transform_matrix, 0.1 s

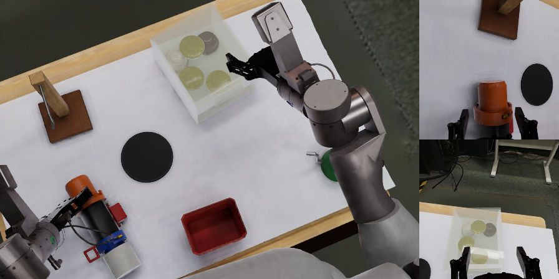R 464 -223 249, 78 14 -61, 16 -99 -2, 70. L 361 193 82, 44 -31 -84, 12 -91 40, 70. Camera 97 9 1214, 24 -10 -97, -39 -92 0
right matrix: 0.607 0.162 0.778 0.464 0.086 -0.987 0.138 -0.223 0.790 -0.017 -0.612 0.249; gripper: 0.070
left matrix: 0.889 0.120 0.442 0.361 0.278 -0.908 -0.313 0.193 0.364 0.402 -0.841 0.082; gripper: 0.070

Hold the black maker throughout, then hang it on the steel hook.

left matrix: 0.888 0.127 0.442 0.367 0.283 -0.908 -0.308 0.181 0.362 0.398 -0.843 0.063
